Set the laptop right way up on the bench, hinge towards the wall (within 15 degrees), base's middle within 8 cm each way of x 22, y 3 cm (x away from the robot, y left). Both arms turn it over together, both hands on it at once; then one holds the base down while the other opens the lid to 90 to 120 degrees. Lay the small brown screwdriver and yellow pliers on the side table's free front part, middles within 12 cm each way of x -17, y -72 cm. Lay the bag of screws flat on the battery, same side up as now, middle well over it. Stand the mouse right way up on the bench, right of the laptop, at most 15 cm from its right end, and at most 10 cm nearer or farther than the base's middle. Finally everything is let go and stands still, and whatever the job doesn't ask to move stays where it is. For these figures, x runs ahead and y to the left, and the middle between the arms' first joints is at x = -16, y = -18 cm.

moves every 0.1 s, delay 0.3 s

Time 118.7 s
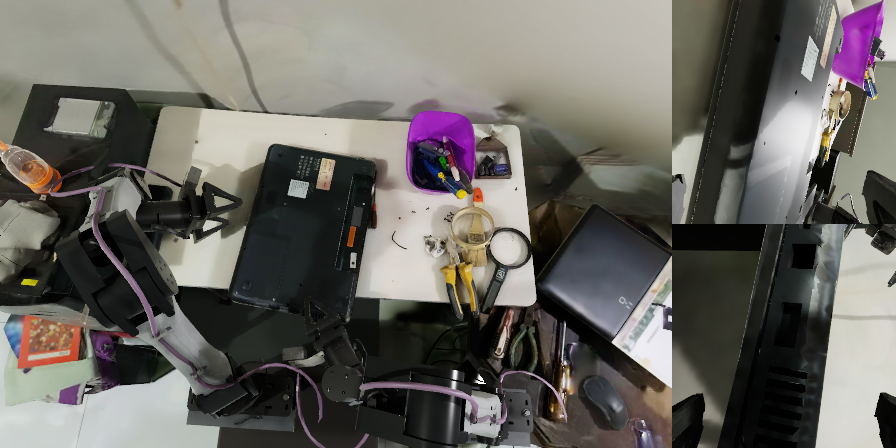C571 R485715280451525583486403521089 L444703326584548523546412516090

R495505501 L502500499498499493500
R496505501 L502501499497499493500
R496505501 L502501499496498493500
R497505501 L501502499496498494500
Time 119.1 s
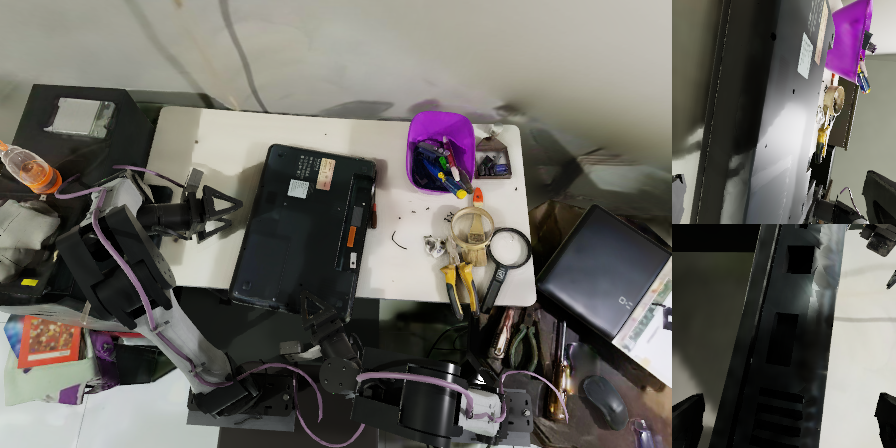C571 R483716283450525583486403521089 L445704326587544523542410511090

R497504500 L501502499496498495500
R498502500 L501501499498499497500
hold
hold
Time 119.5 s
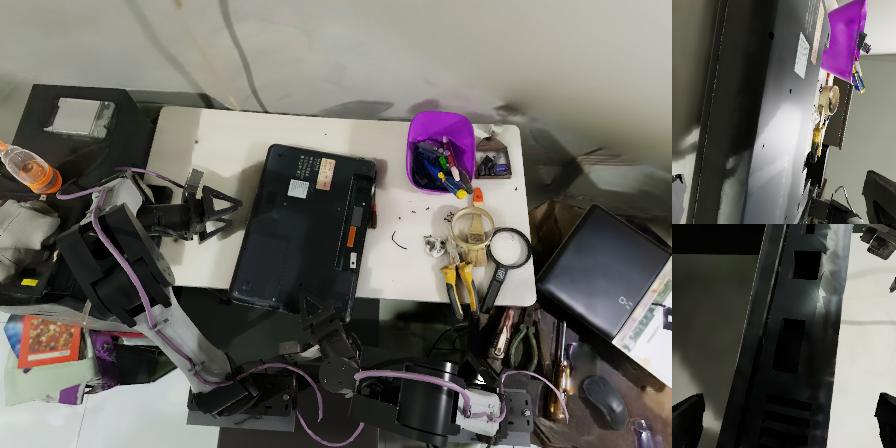C571 R483717283449526582485403521089 L445704326588541524539409512090

hold
hold
hold
R501501500500500500460
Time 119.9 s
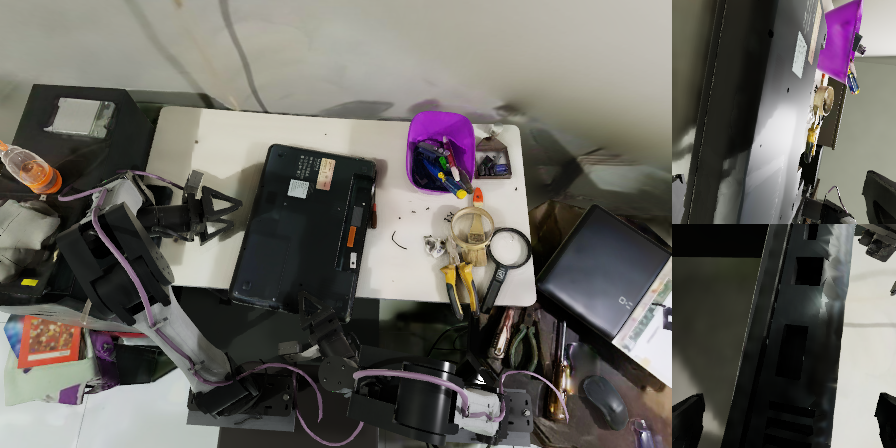C571 R482717283448526582485403521089 L445704326589539524537408514090

R501501500500500500460
R501500500500500500460
R501496501501501499460
R502499501501501497460
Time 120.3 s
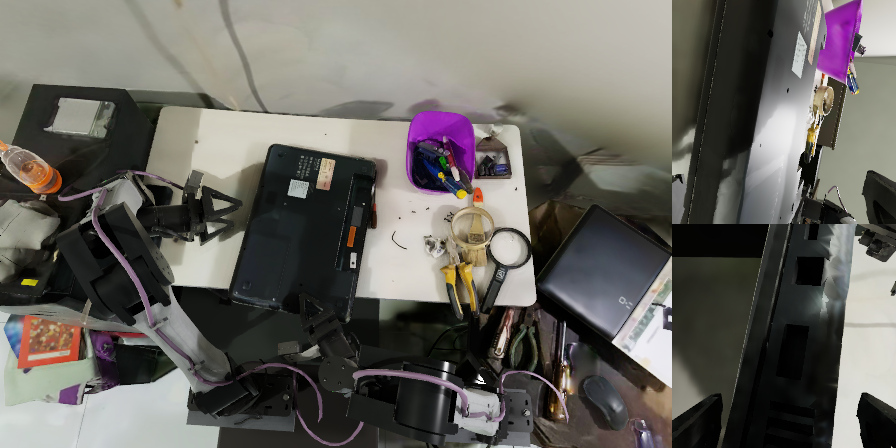C571 R482717283448526581486403522063 L445704326589539524537408514090

R503501501501501496460
R503501501501501496460
R503501501501501496460
R500487503502502500490
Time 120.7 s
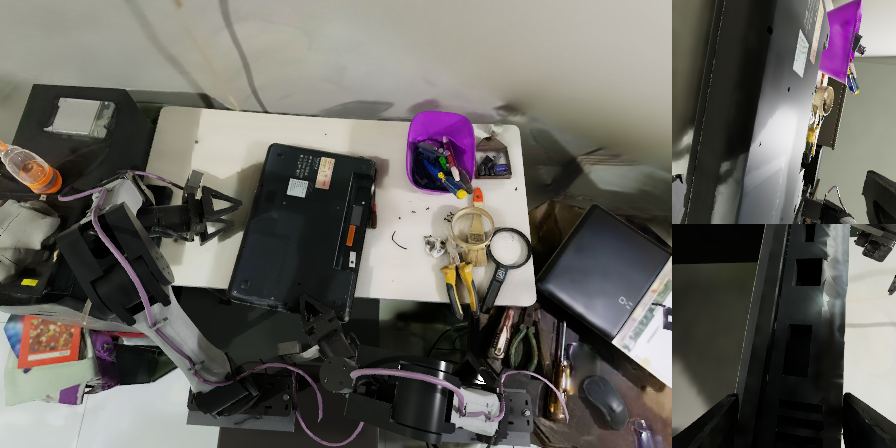C571 R482717282447525581489403522052 L445704326589539524537408514090

R497474505504502505490
R497454507504503508490
R498439509504503510460
R499432512504503511460
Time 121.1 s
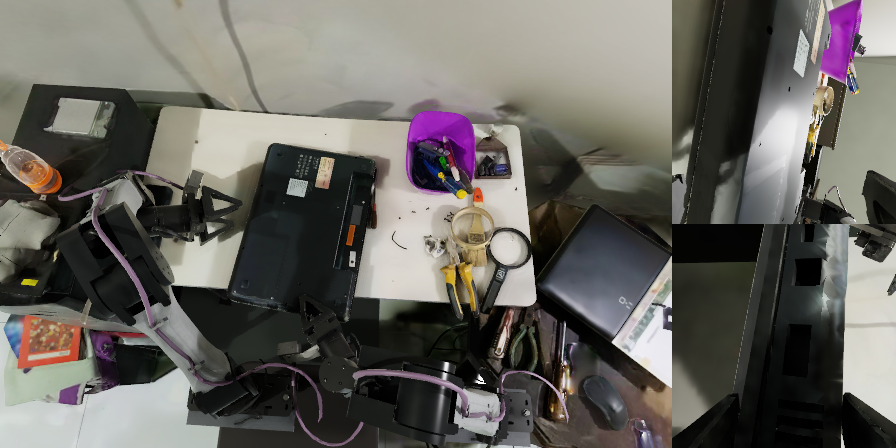C571 R482716282447525581488403522051 L445704326589539524537408514090

R500431513504503513460
R496440511504502514460
R494448509505501515460
R491457507505501516490 L506502502
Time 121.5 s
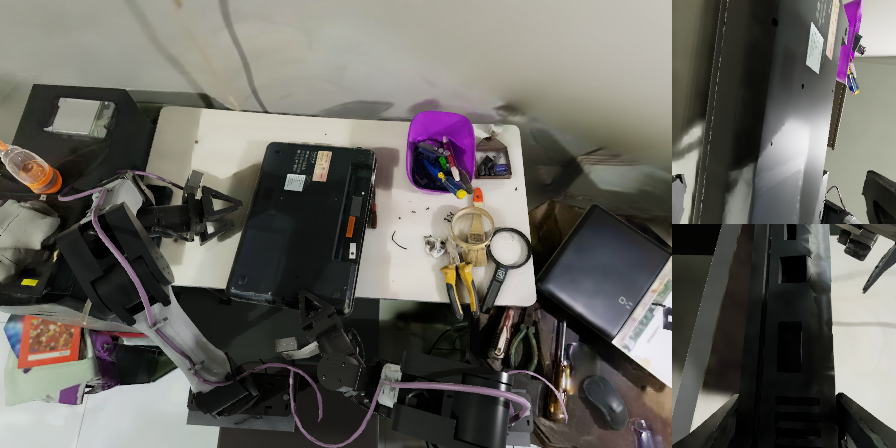C571 R483705284449526582484404521045 L445704326589539524537408514090

R489461506505501517490 L513505503
R489461505505501518490 L526508506
R488461505505502518490 L538510508
R488461505505502519490 L540507511
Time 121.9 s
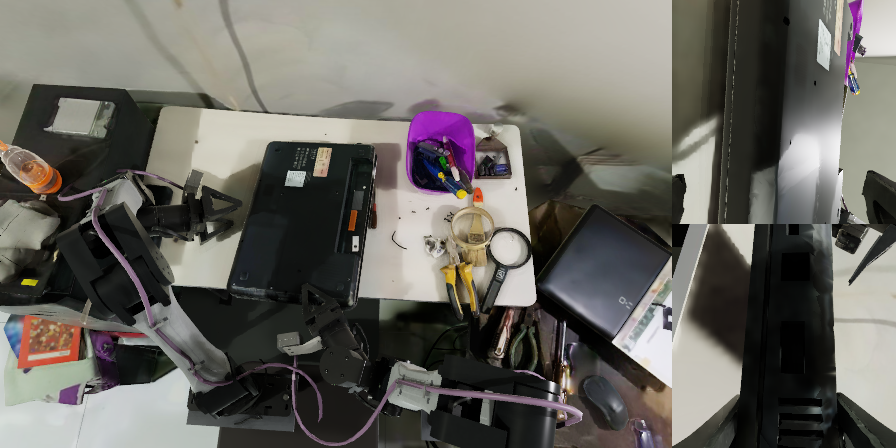C571 R484701285450528582481404521044 L445705326589540524537408513090

R488461505505502519490 L535501516503497500500
R489461505505502519490 L522494517505496500500
R489462505505502519490 L514494515505496500500
R489463505505501518490 L506493511504497499460
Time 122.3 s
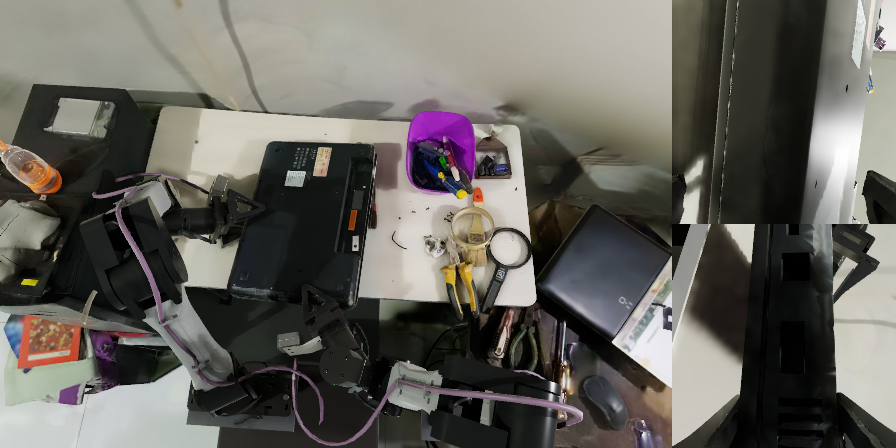C571 R484701285450528582481404521044 L457711326590540519537409517090

R490467504505501516490 L503493507503498500460
R491470503505500514490 L501492504503498500460
R490474501506498509490 L502498500500500504460
R490475501506498508490 L502499499501501505460
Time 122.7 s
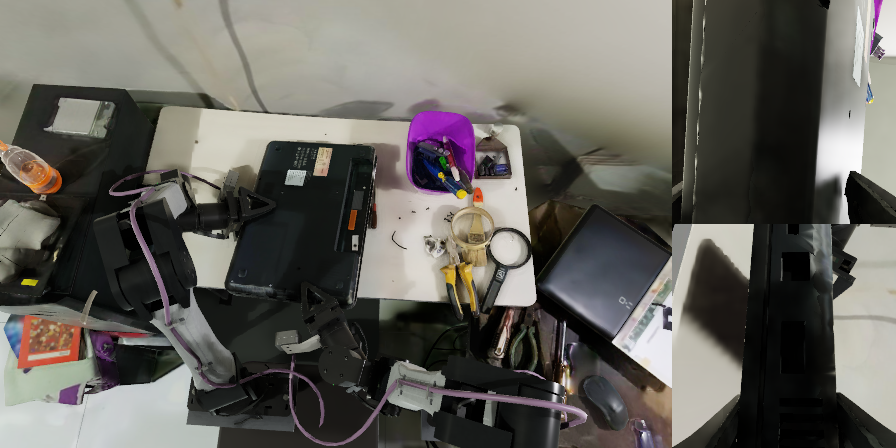C571 R484699286450526583484404522043 L461712330589540522537409516071

R490475501506497508490 L502499499501501505460
R490475500506497508490 L502500499501502505490
R491491497503497510490 L503495499505502503490
R492508494500498511490 L504490499510502500490
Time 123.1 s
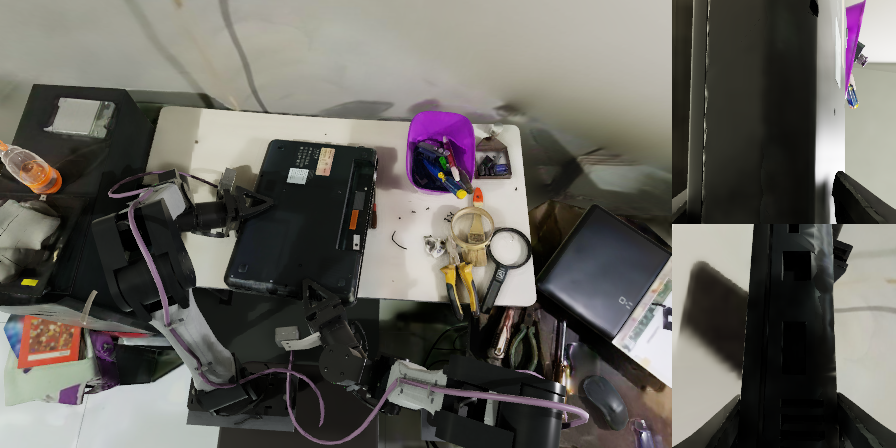C571 R484698287452525584490403523043 L461710331590535525532407516058

R495522490496498512490 L506482498514501498490
R498535487493498513490 L508475496518502495490
R503540486490498512490 L512467494519502492490
R506546486488497510490 L515462493520503489490
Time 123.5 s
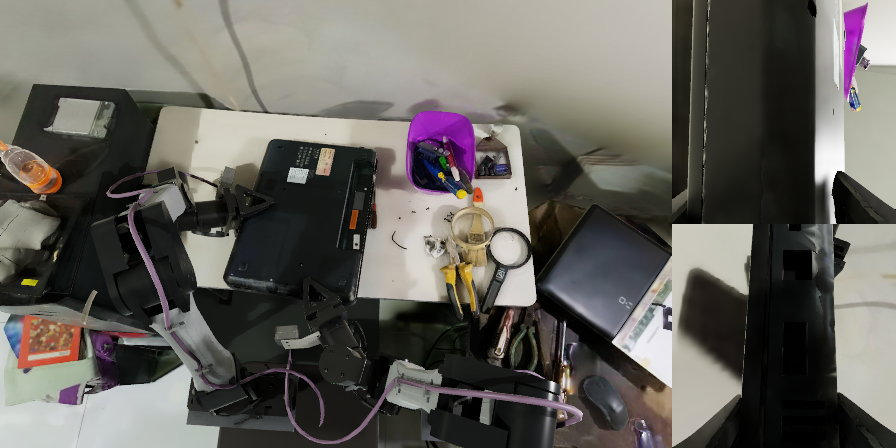C571 R484698287453522585494403522043 L461709332589537527534407515058

R508547487487497506490 L517461492518504488490
R508548489485497506490 L518458494518504487490
R507545490484496505540 L517459496516504486490
R506543491484496504540 L517459497515505485490
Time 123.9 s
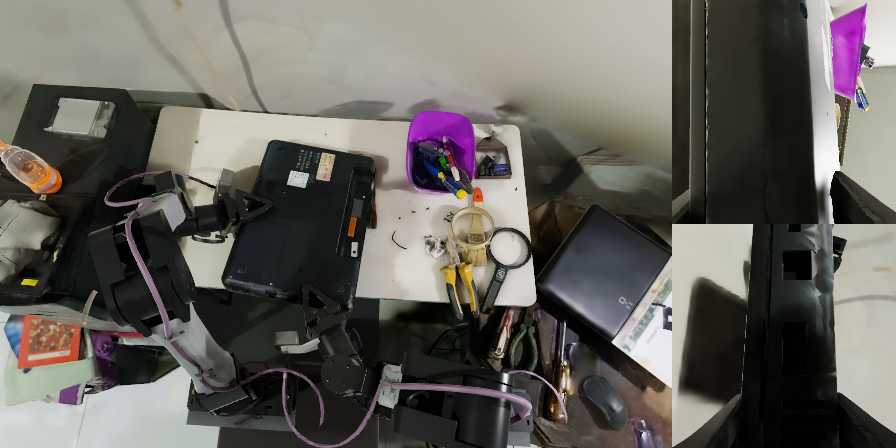C571 R483701285453516587503402520043 L460709330587539531539408509056

R506541492484496502540 L517460498514505485490
R508540492485497500509 L515462500511504484460
R509540493486498500500 L514462500510503484460
R510540493486498499500 L513462501509503484460
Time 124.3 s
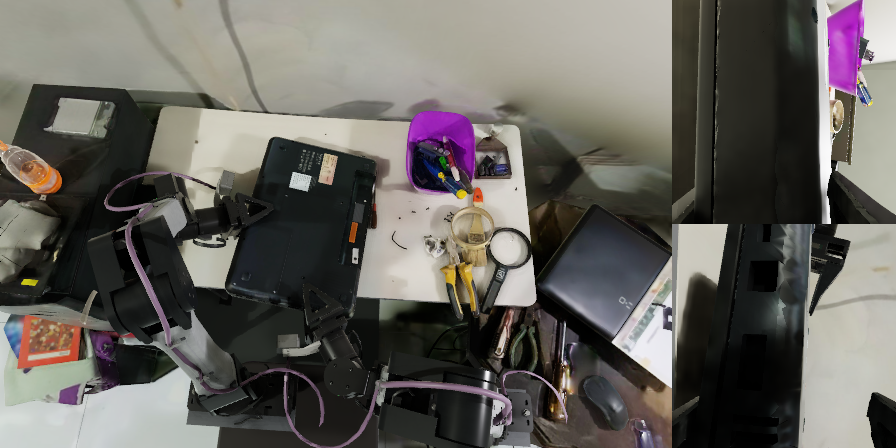C571 R483702284451515586507402521081 L461708329586540532541409504053

R511537494487499499500 L512463501509502484490
R512529495489501499500 L510466502508501484460
R513522497491503500500 L507471504506500485460
R512518499493504499500 L503476505505499486460
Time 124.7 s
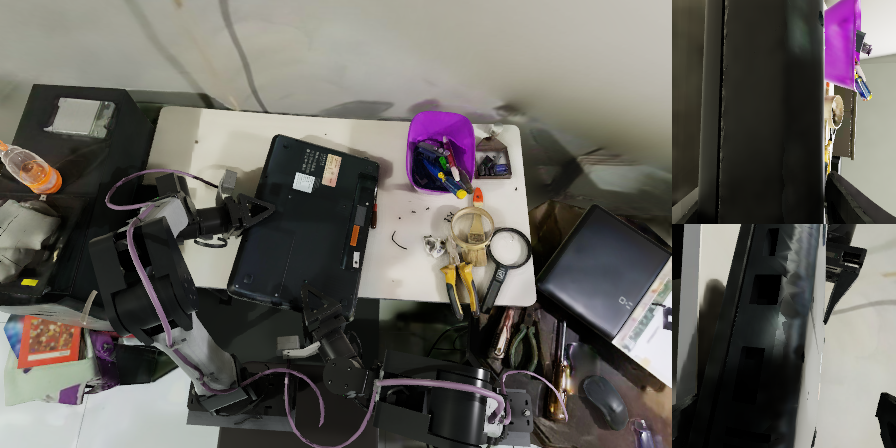C571 R482706283447518583506403525090 L462707328587539531541409499050

R512516499495504498500 L500480506504498487460
R512517499496503496500 L500480506504498488460
R510516500497503495500 L500482506504498489460
R511513493498502495500 L500484506504498490490
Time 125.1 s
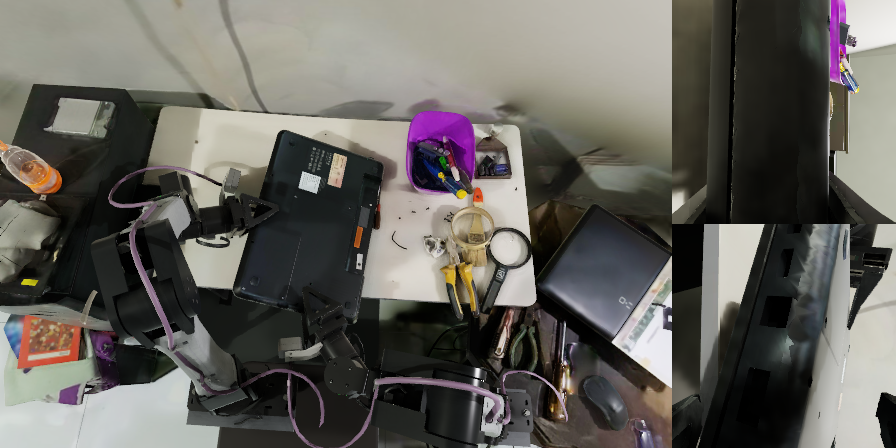C571 R482708282446521581510405531090 L465704328589535529538407496045

R513508486499501496500 L501486506504499492490
R518504477499501497500 L501488505504499493490
R518499470 L501488505504499494490
R515494473 L501488505504499494490
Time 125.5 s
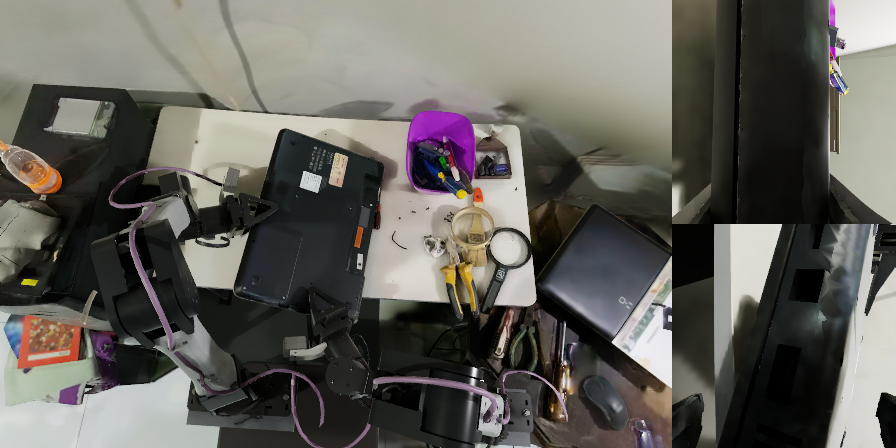C571 R485711282448524582510406533090 L465702328590531530534406496043

R513490479502502502500 L501489504504500494490
R518485495500504489500 L504475503506500497490
R524480506498505475500 L508460503509501501490
R537471513495506467500 L516447502512501508490
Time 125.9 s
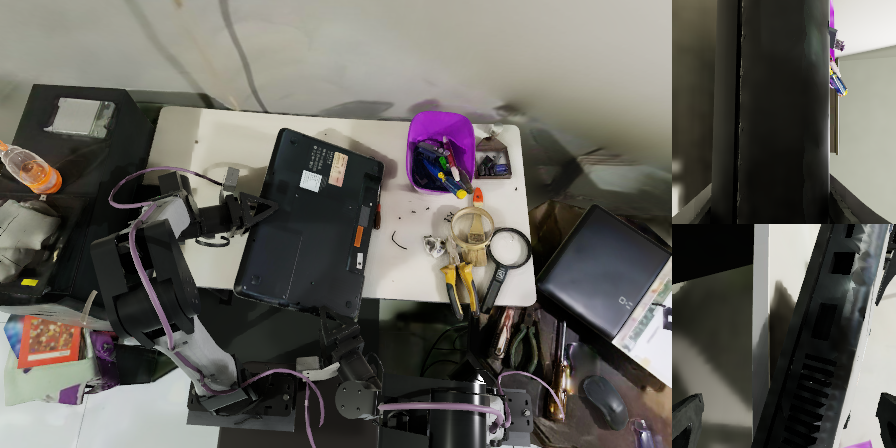C571 R491714273448528581504406535090 L465702328590531530534406496043

R553477515493507459500 L522436500514501514490
R570493511488506452500 L532431498516501518490
R582497507484506449500 L538431498516501522490
R580497505479506454500 L536437501515497526490
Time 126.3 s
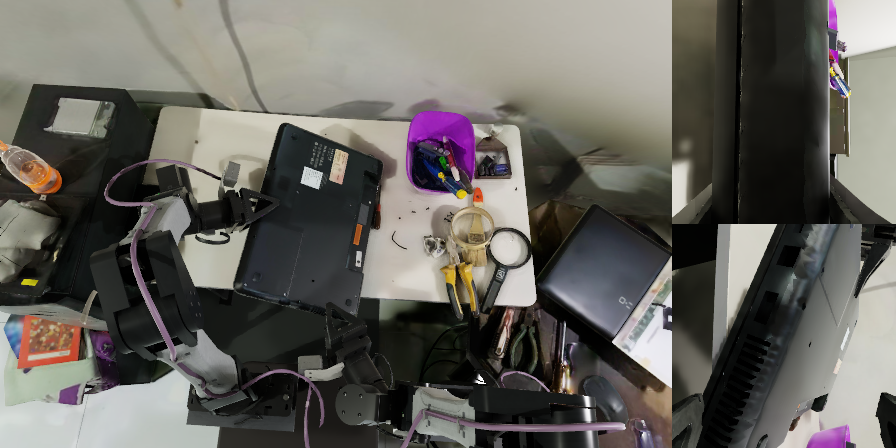C571 R494702273452530583502406535090 L466698329588536531539408495043

R576499502475506458500 L533440504514492530490
R566501500469506467500 L533426509520494527490
R554502497466505476500 L532412515526497523490
R539492495464503490500 L524402518530501518490
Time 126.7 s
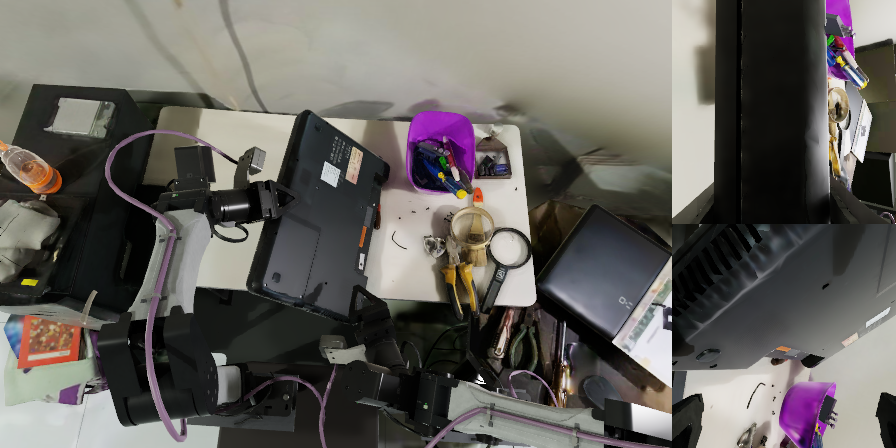C571 R512695281476550583476414545090 L478682325574559533566426486042

R527481495465502502500 L520390520535505513490
R516467494468500512500 L515384520541513510490
R509458493472498519500 L513383523547520509490
R503450489478494522500 L504400524548526511490
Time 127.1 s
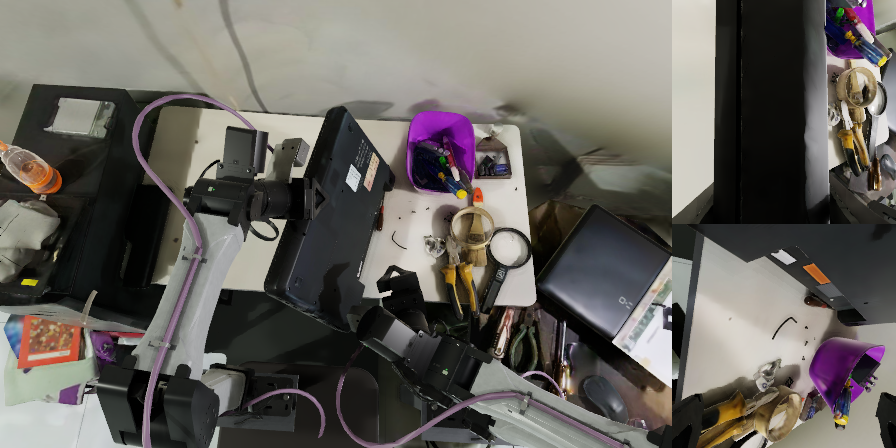C571 R527692286497572570471432568090 L488672322558576531582447478042

R499444486483491523500 L497419523547530514490
R494443484486487520500 L489437518545533515490
R491441485489485518500 L484449514543535515490
R487447492489483515500 L483458509541536513490
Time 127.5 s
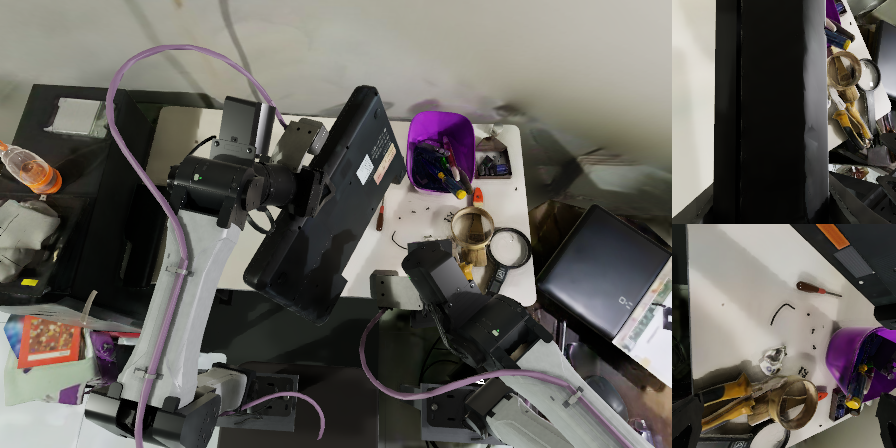C571 R533677291490584553491446584090 L491651318554578532581463455042

R485453498488482514500 L485461506541537511490
R484462507487481512500 L489464504540537507490
R483468513487481512500 L491465502539537504490
R483478516488481512500 L491466503535533501490
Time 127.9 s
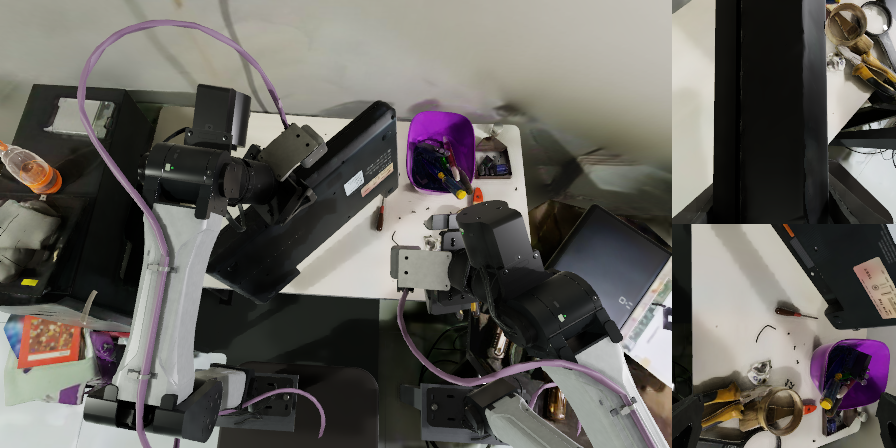C571 R533655294469584545498452588090 L483647314550582527563487423042

R484485518488481512500 L489469503531530499490
R485494514489483512500 L490475507527524498490
R486498513490485511500 L493480510523520497490
R487503504490487509500 L499486515520516497490
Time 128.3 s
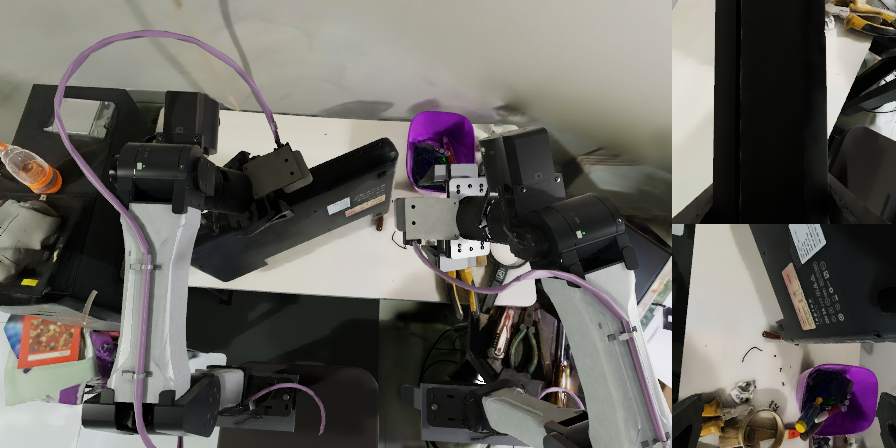C571 R530645306457584533493461592090 L476648310552583522538501408042

R487504499492489508500 L504492519518514496490
R484504495494491507500 L508497521517510495490
R481504495495492507500 L508501521515507495490
R474504497496493507500 L502511519510504498490
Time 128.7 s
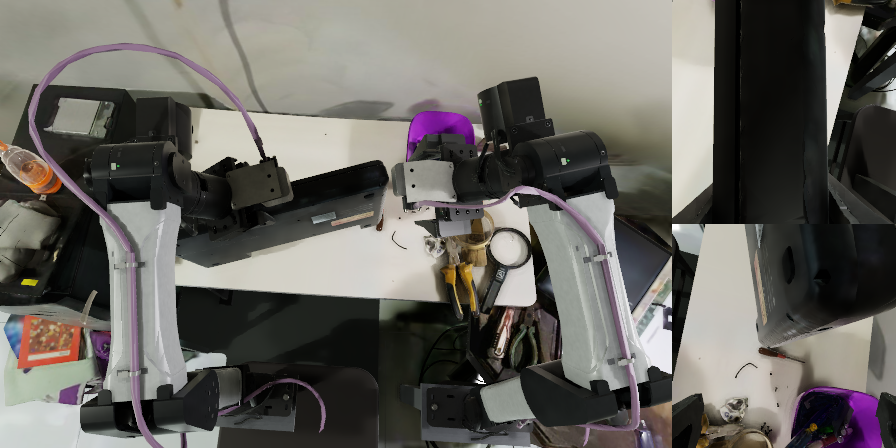C571 R527647315450584521488469594090 L471649308552583520525508403042

R468506500497493507500 L497516516507502502490
R458508499498493508500 L493518513504502505490
R453510498498494509500 L489521511501501508490
R465507497498495508500 L487521509500501509490
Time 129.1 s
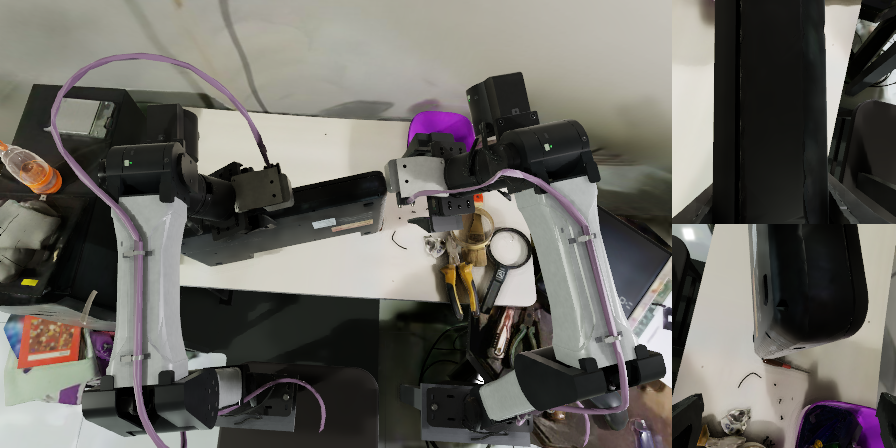C571 R524650317447583516486473595090 L471656309553583516521505402042

R478501497498497507500 L486522507498501510490
R489497498499498505500 L488516507500501508490
R492496495498497504500 L490514506499501507490
R494497494498497504500 L491512505500501506490
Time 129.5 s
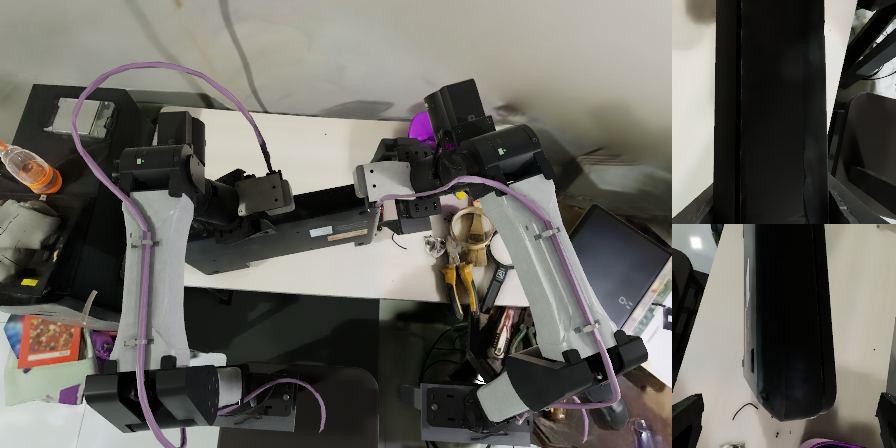C571 R514654316444582513482473595090 L470663309551585512521501402042

R495497494498497504500 L491510505500501506490
R495497494498497503500 L492510505500501505490
R496498494498497502500 L492509504500501505490
R498499496 L492508504500501505490
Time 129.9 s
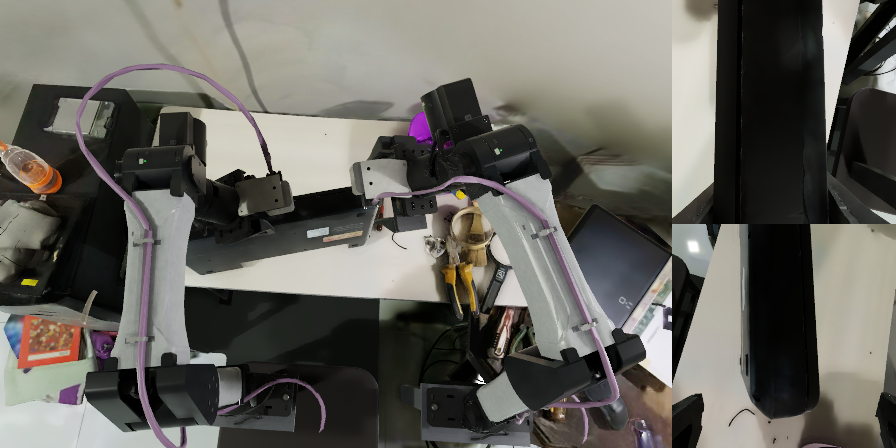C571 R512654317442581513484473595090 L469665309549586511521501402042

R500499497 L493507504500501505490
R500498499 L494505503500501504490
R500498499 L494505503500501504490
L494505503500501504490
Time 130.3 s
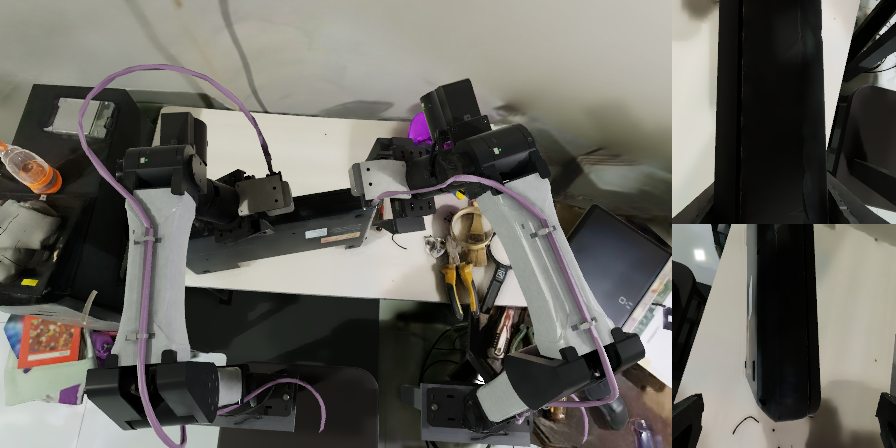C571 R511654316440580511483474595090 L469665310549587511520501402042

L494505503500501504490
L494505503500501504490
L495505502500501504490
L495505502500501504490
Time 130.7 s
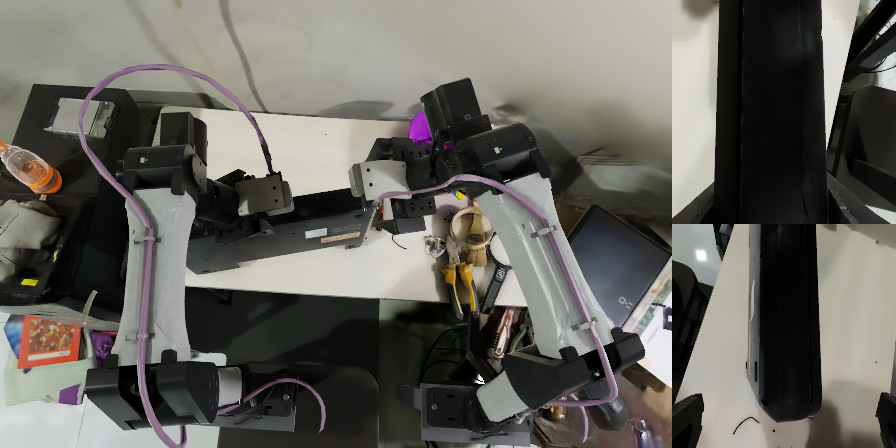C571 R511653316440579510482474595090 L469665310549587511520501402042

L495505502500501503490
L495505502500501503490
L495505501501501503490
L495504501501500503490
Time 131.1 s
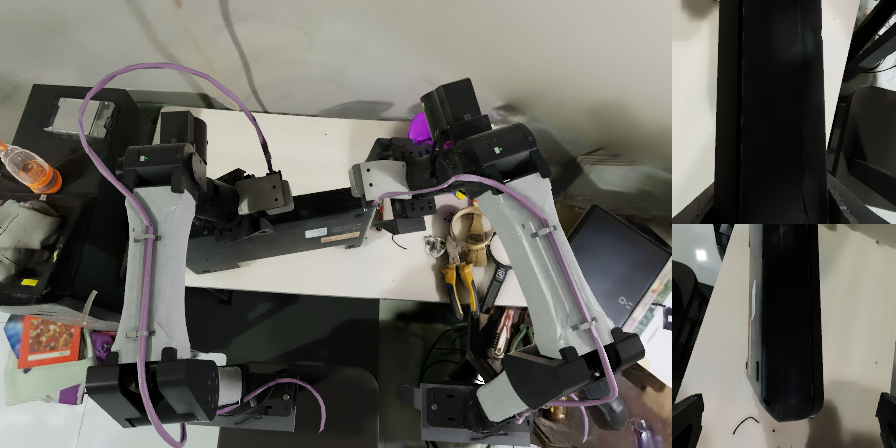C571 R511653316440579510482474595090 L469665310549587511520501402042

L496504501501501503490
L496504501501500503490
L496504501501500503490
L496504501
L496504501
L497504501
L497504501
L497504501
L497503502
L497503502
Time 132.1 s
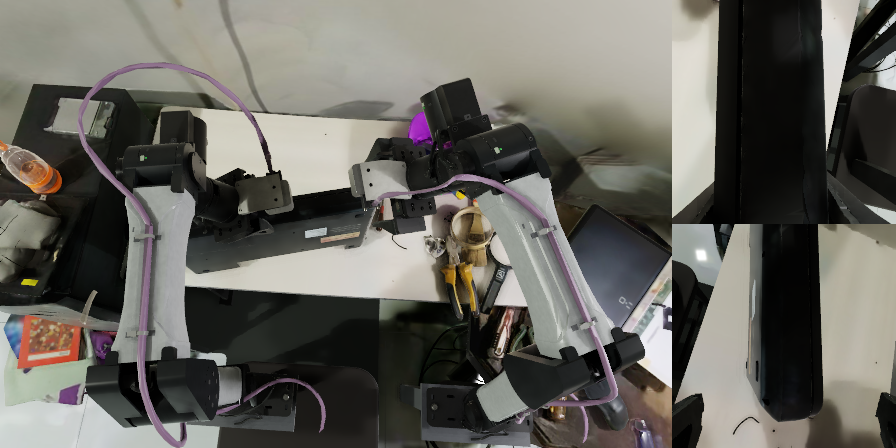C571 R511653316440579510482474595090 L469665310549587511520501402042

L497503502
L497503502
R491514501498500500500 L497503502
R482528502495500499500 L497503502
R473540503493500499500 L497503502
R469543506492501499500 L497503502
R475535509494502499500 L497503502
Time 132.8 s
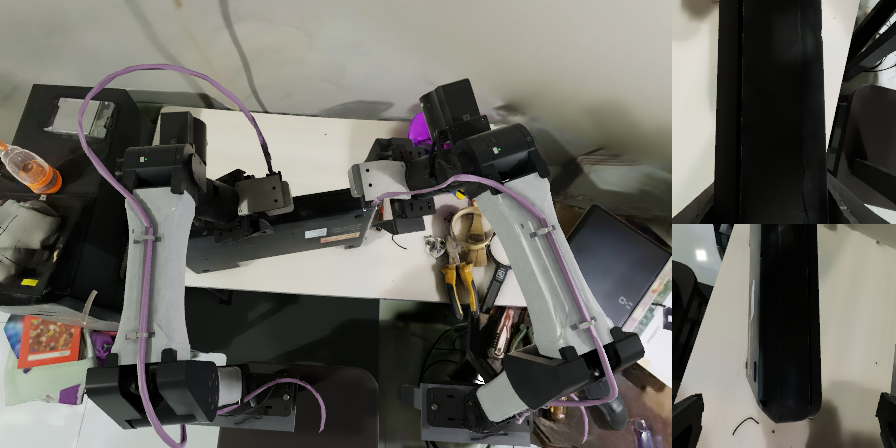C571 R510655315440580509481475595090 L469665310549587511520501402042

R483525509496503500500 L497503502
R491513507498503500460 L497503502
R496506505499503500460 L497503502
R497505503499502500460 L497503502
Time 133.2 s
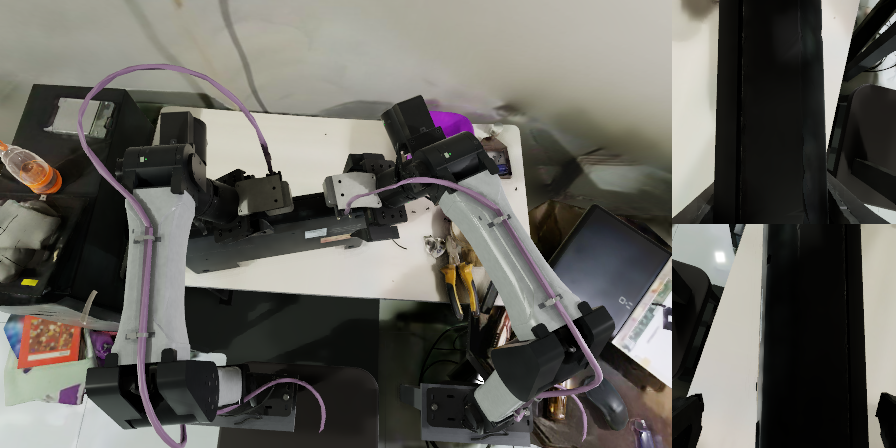C571 R502666315442581502479483596090 L469665310549587511520501402042

R498506502499501500460 L497503502
R498506501499500500460 L497503502
R498506501499500500460 L497503502
R498506501499500500460 L497503502
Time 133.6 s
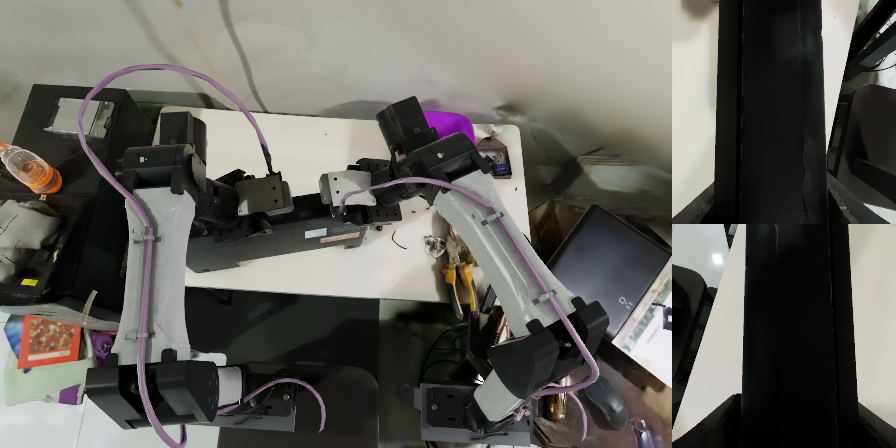C571 R501667316441581503482483597048 L469665310548587511519502402042

R495492499502499503490 L507479506511501496490
R491478498506498506490 L517455509523503490490
R491469502510498506490 L518441514532504490490
R491460505513497507490 L519427519539505490490
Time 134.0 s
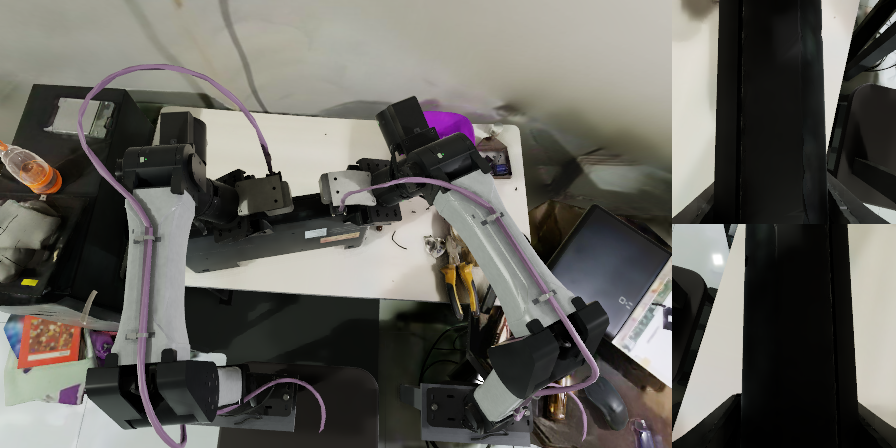C571 R500667316441581503482484597048 L469665310548587511519502402042

R492457513516498507490 L520420527542507491490
R493455519518498507490 L520415533545509491490
R491459532520501507490 L519415544548512492490
R490461544523504508490 L518413555552516493490
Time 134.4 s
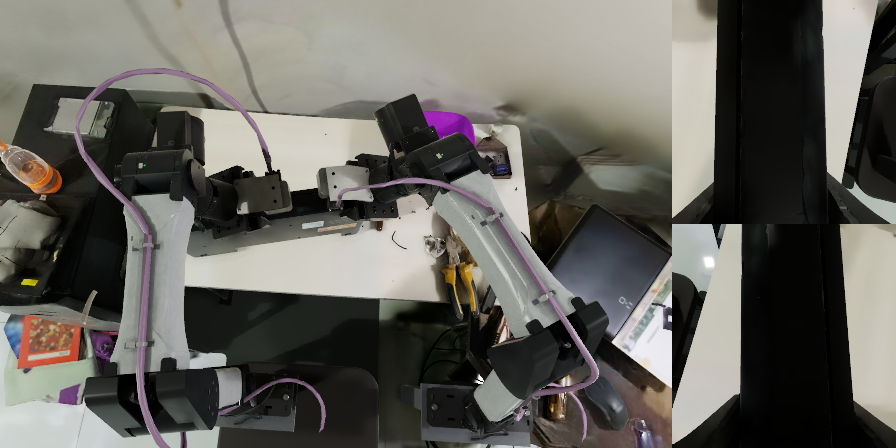C571 R499666319440580507485481597045 L467665313546587518518511402042

R488462553526507509490 L516412563554520494490
R488461559528511509490 L516410569556524495490
R488460556528513509490 L516409567557526495490
R488459550528513509490 L516406561557527495490
